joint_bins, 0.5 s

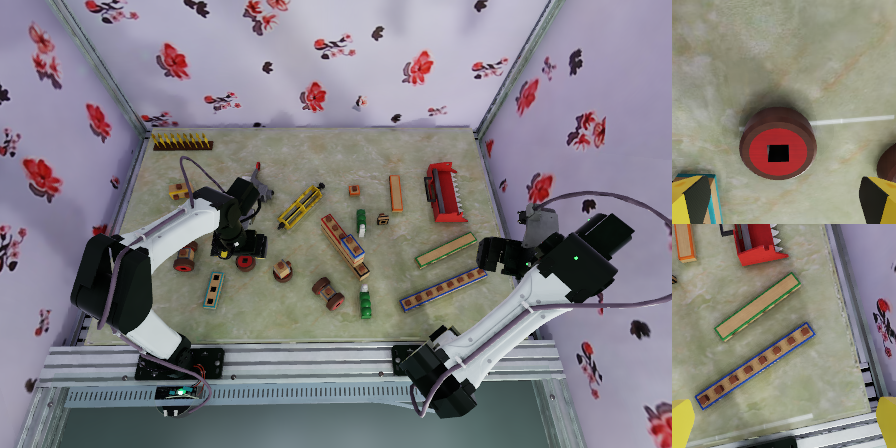R joints -54 58 81 -89 -21 -39, 151 -410 280, 51 -9 -85, -19 -98 0, 93. L joints -26 96 66 -59 1 -23, 260 172 61, 0 -2 -100, -6 -100 2, 77. Camera -121 -44 912, 48 -3 -88, -2 -100 2

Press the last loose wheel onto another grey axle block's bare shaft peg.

128 128 128 128 128 128 255 129 136 118 144 128 128 213
